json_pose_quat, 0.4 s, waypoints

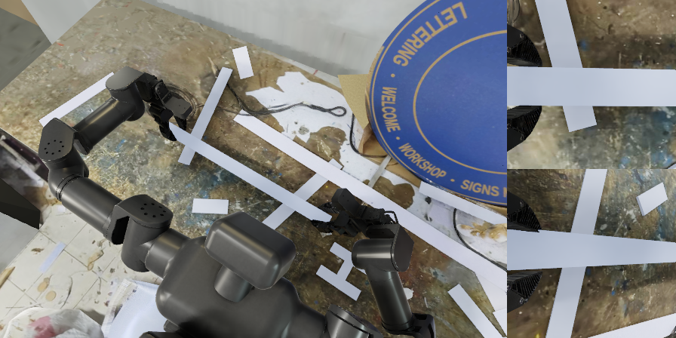R 355 -92 68, 5 64 -77, 100 -7 1, 45. L 396 488 69, -1 -18 -98, -100 6 0, 45. Camera -52 -77 1133, 38 21 -90, 48 -87 0
{"right": {"position": [0.355, -0.092, 0.068], "rotation": [0.229, -0.688, -0.642, -0.250], "gripper": 0.045}, "left": {"position": [0.396, 0.488, 0.069], "rotation": [0.068, 0.681, -0.726, 0.063], "gripper": 0.045}}

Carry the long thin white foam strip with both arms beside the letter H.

{"right": {"position": [0.345, -0.094, 0.069], "rotation": [0.233, -0.687, -0.641, -0.252], "gripper": 0.000}, "left": {"position": [0.389, 0.483, 0.069], "rotation": [0.068, 0.682, -0.725, 0.063], "gripper": 0.000}}
